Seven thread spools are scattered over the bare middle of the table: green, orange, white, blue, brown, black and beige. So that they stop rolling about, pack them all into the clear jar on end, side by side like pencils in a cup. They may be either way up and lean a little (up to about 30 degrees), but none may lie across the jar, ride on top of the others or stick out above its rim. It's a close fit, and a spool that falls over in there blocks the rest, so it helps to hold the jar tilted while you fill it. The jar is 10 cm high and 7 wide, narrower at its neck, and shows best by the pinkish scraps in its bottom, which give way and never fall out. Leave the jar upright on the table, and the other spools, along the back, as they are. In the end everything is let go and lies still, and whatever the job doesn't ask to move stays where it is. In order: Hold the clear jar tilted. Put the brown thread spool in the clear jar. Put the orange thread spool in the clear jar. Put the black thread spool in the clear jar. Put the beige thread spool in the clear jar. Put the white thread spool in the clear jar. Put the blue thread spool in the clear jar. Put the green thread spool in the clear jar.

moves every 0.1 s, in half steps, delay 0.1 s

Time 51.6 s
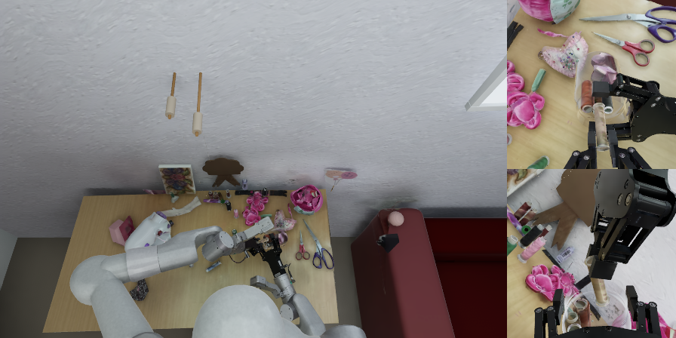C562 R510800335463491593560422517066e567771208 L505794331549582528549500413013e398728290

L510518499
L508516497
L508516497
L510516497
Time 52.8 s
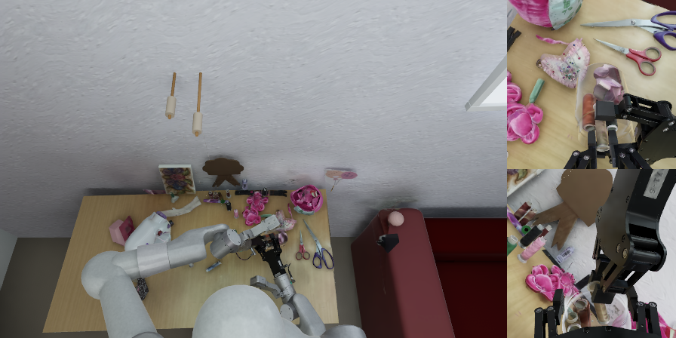C562 R510800335463491593560422517066e567771208 L510799334549582528549501413013e403730293

L510518497
L510518497
L508516497
L510516497
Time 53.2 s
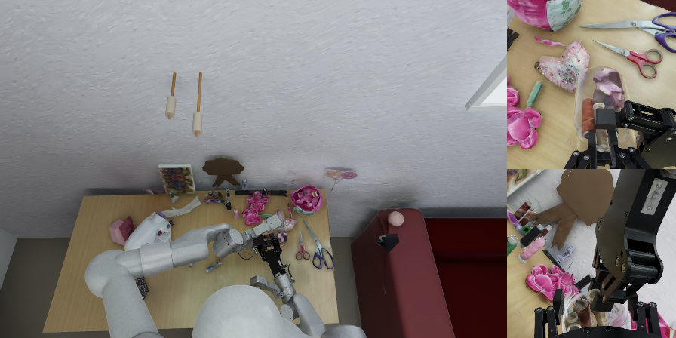C562 R510800335463491593560422517066e567771208 L512800335549582528549501413013e405731294

L508516497
L505514493496502500514
L501510492498502500506
L501508494
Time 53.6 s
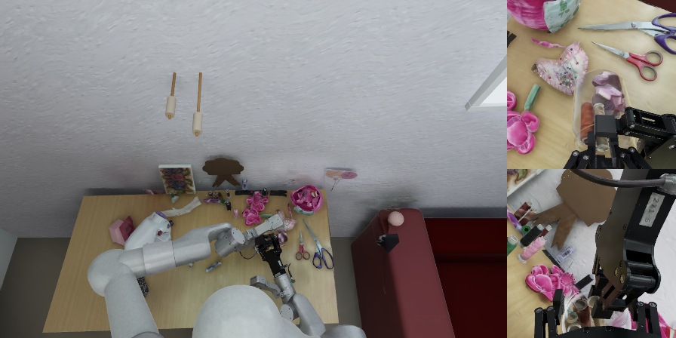C562 R510800335463491593560422517066e567771208 L513801335549583527548500412020e406731294

L501506494
L501506494
L501506494
L500504496
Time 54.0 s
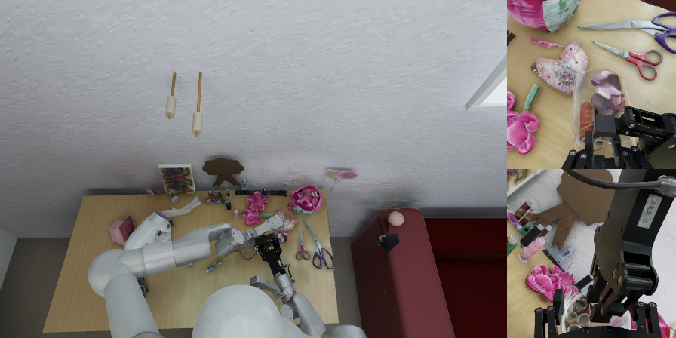C562 R510800335463491593560422517066e567771208 L513802335549583527548500412019e406731294

hold
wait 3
L489490493
L475478487
L457478487497502510500
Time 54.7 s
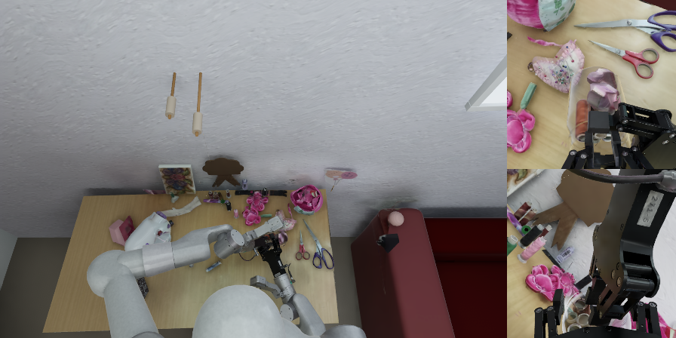C562 R510800335463491593560422517066e567771208 L511801332550583526548499412019e404730294

L449478492496504518500
R500500500498500504490 L440478497498504518518
R500500500495500507490 L430484496498504514518
R500500500495500509490 L426490494497504512513
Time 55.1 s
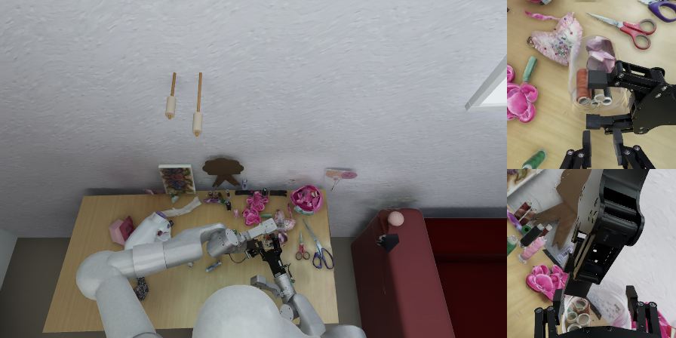C562 R510800335464492593562423518066e567771208 L500799328541589521545500411034e399726291

R500500500495500511490 L424492495496502514500
R500500500495500511490 L424494495498502514500e468450484
R500500500495500509490 L426494496498504514500e470446484
R500500500495500509490 L424494497498504514500
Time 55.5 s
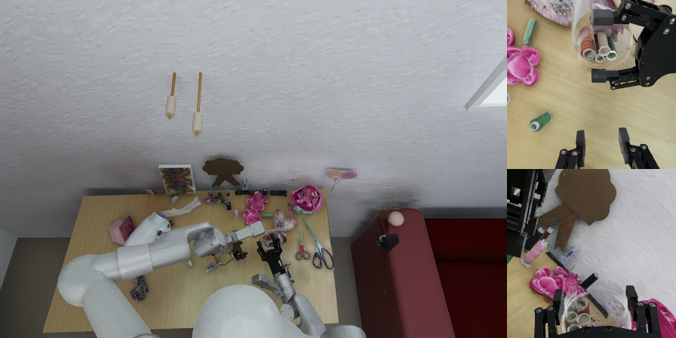C562 R510800335464493593567429520066e566771208 L486799325533593516542501409036e392719287

R500500498495500511490 L422496495496504514500
R500500498495502511490 L424498493496504514500
R500500500493502509490 L426498496496504514500
R500500500493500509490e510498501 L424498495496504514500e480452482
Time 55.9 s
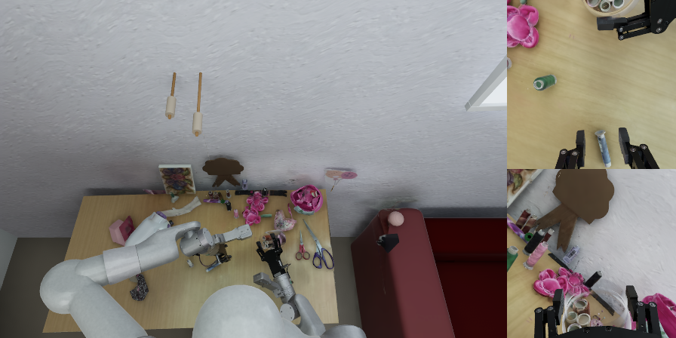C562 R510800335465494593572434523066e566771207 L471800322525596512538501408036e387712283

R502500500495500509490e512498503 L424498495498502514500e482450482
R500500500495498509490 L426498499498502514500
R498498500495500511490 L426502496496504514500
R498498500495500509490 L426502498496504514500
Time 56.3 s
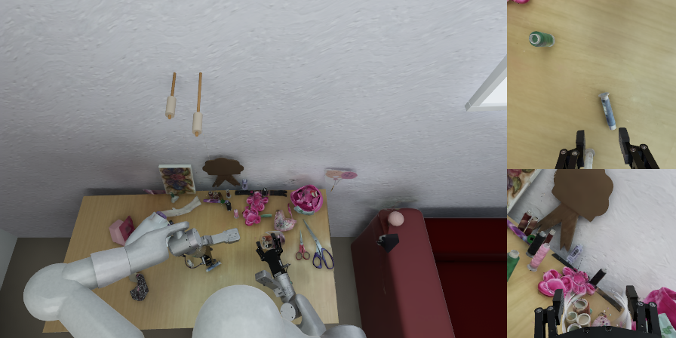C562 R510800335465495594576440525066e566770207 L457802320516598507535501406036e383705279

R498500500497500506490 L426504496496502514500
R500498500 L432506498497502512500
L440504499497502510500e493470487
L451502502499500508500e497472492
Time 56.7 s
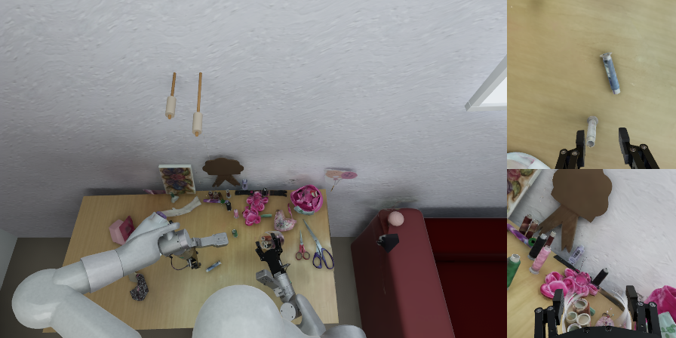C562 R510800335465496594577442526066e566770207 L444805317508600503532500405036e381701276

L463502506499502508500
L471504505497502506500
L477504505499502506500
L481504506
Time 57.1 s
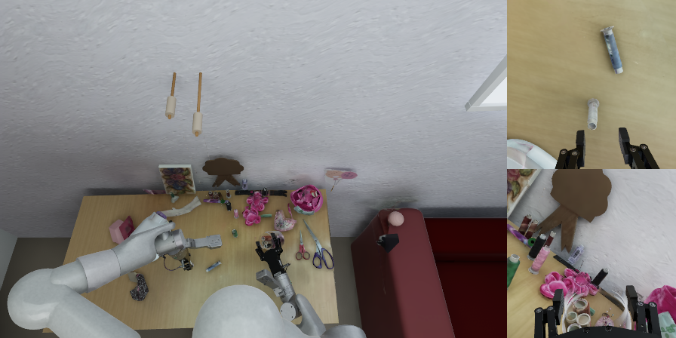C562 R510800335465495594578443526066e566770207 L437807316504600501530499405036e381699276

L485502506500500504500
L485500506
L485500506500500504500
L485500506500502504500
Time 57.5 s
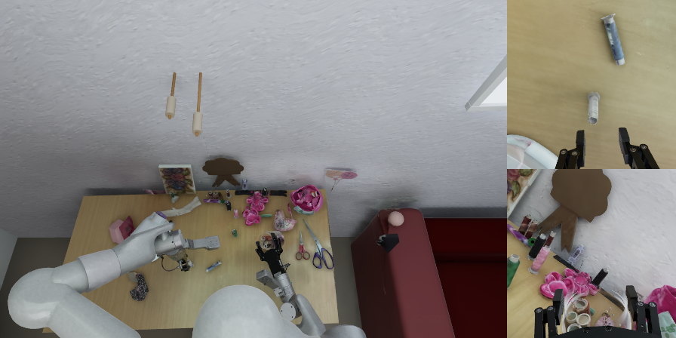C562 R510800335465495594578443526066e566770207 L435808315501600499530499405036e382698276

L487498509
L493496509e496506496
L497494510e496508496
hold
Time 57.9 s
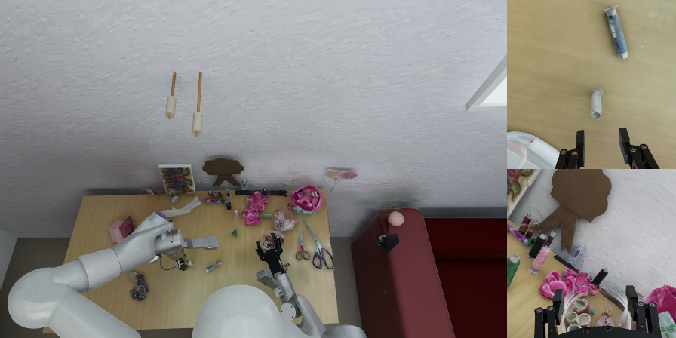C562 R510800335465495594578443526066e566770207 L434808316500600499529499404036e382699276

hold
hold
hold
hold
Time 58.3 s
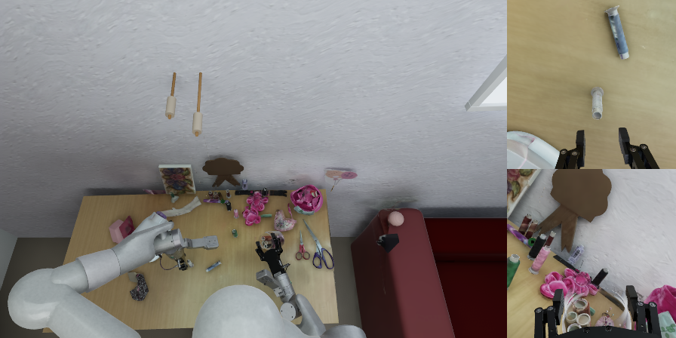C562 R510800335465495594578443526066e566770207 L433808316500600499529499404036e382699277

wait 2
L509514505500498502495
L519526510500498502495
L516536504
L506540501
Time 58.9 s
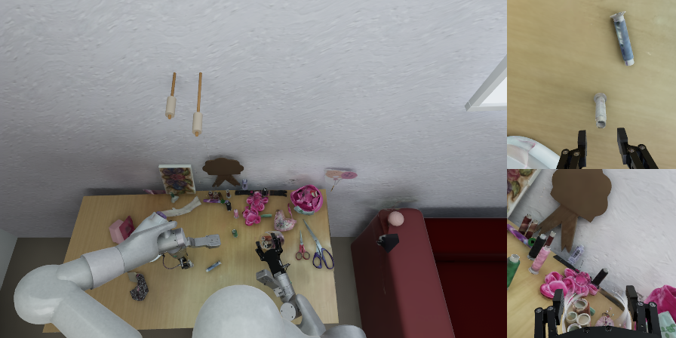C562 R510800335465495594578443526066e566770207 L435812318499600500530500405032e383701279

L502532498
L502522498
L504510498500502498467
L504504498500502498467
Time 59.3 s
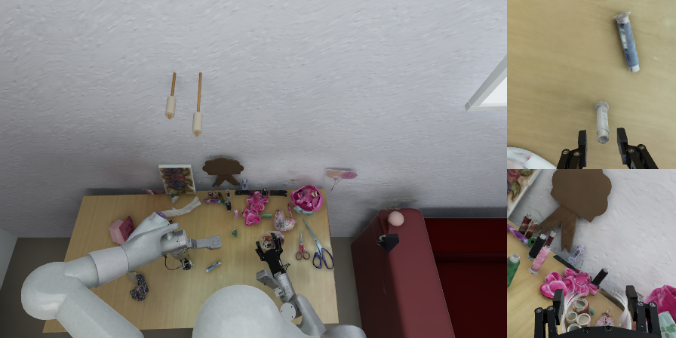C562 R510800335465495594578443526066e566770207 L435816318500600499530499405021e384704280

L502502498500500500479
L500500498500500500490
L500500498500500500490
L500500498500500500490
